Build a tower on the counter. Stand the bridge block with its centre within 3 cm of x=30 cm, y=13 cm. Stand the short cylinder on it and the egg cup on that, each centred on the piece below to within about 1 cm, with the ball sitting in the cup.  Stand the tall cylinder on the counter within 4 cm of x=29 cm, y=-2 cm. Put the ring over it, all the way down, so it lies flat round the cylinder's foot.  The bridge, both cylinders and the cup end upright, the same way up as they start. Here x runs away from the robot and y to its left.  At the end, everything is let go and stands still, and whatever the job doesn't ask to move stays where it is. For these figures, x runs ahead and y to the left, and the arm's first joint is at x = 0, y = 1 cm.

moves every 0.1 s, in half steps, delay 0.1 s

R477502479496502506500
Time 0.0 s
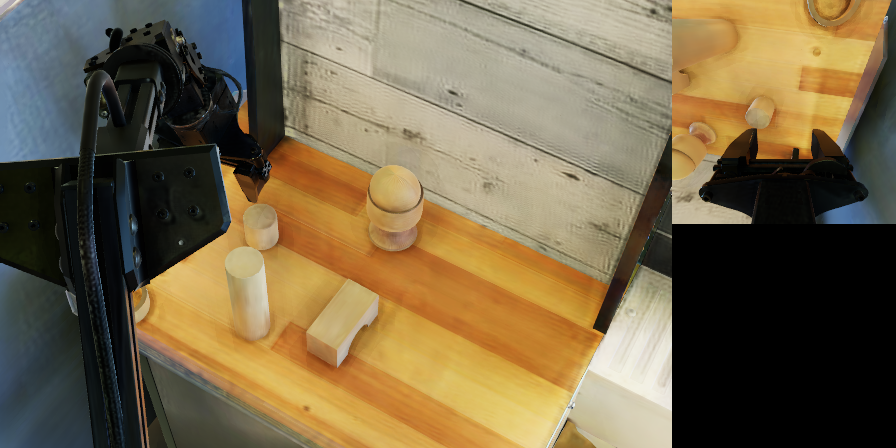C553 R481660375521597514411514543056

R458498464497506512500
R456496464497506512500
R448488467499504512500
R444488461499506514500
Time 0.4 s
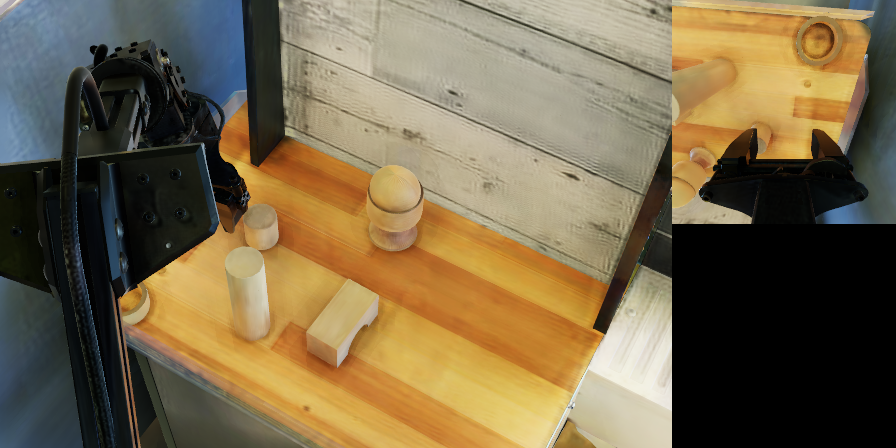C553 R474661366515599507412510546056

R444490457497506514500
R450500461497504512500
R460506470499504510500
R469510476496504508500
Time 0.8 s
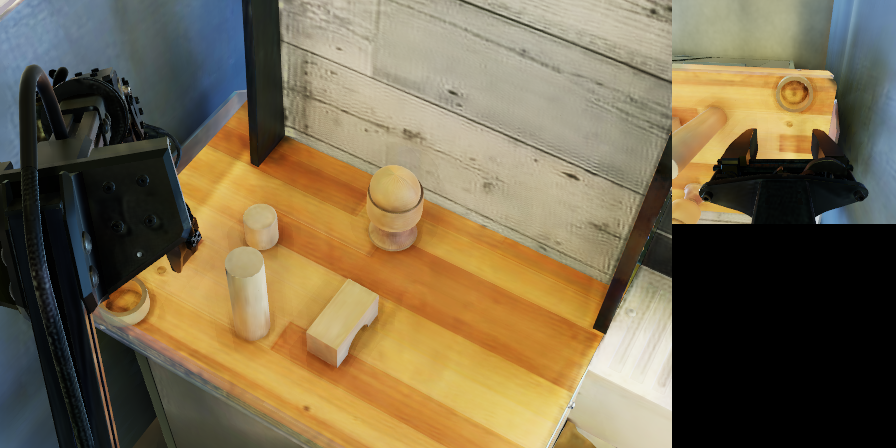C553 R466662357507600501413506549056

R475508483498504506500
R479506489500502506500
R484502493
R492504498502502504500
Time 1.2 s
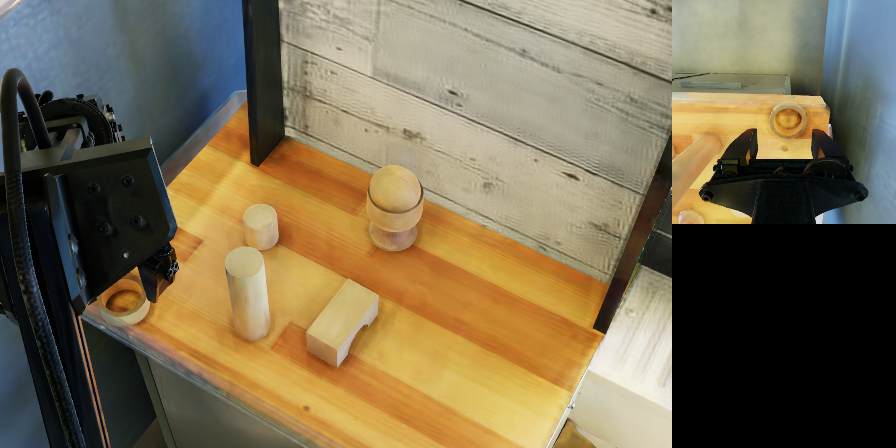C553 R462664353504600497414505550056

R496508502
R498510502502504504500
R498512502500504504500
R500514500500502504500
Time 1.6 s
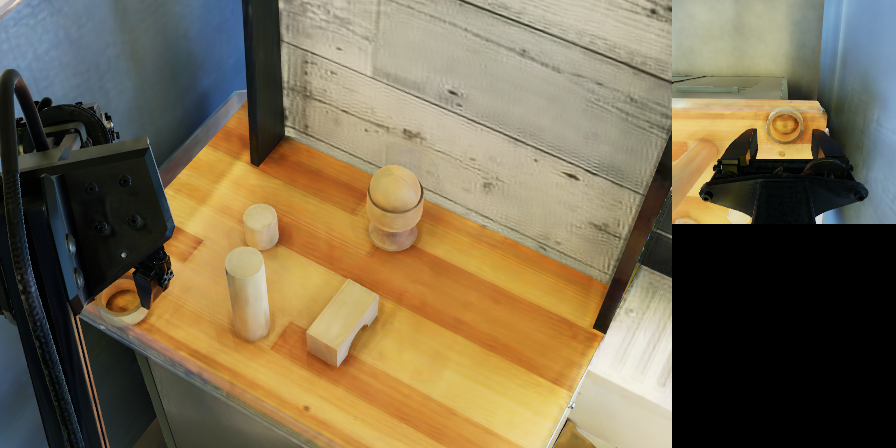C553 R461666353502600497414503552056

R502512502
R502506502
R502502504
R502500504
